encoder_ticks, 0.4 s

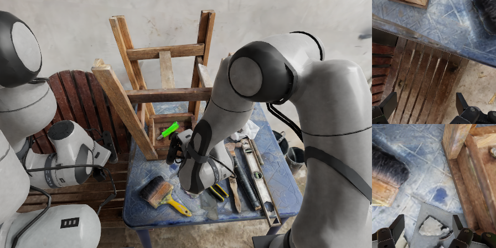R joints 24 38 13 -145 8 206 -51, 401 11 80, 28 28 -92, 94 -27 20, 73. L joints 9 16 -3 -167 3 199 75, 387 335 135, 27 0 -96, -92 -31 -25, 88. Camera -138 22 922, 68 -5 -73, -8 -100 -1
2317,2480,2200,394,2135,4387,1464,73,2154,2231,2014,149,2084,4307,2901,88

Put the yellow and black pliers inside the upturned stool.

2314,2392,2214,276,2292,4337,1603,74,2154,2231,2014,149,2084,4307,2901,88
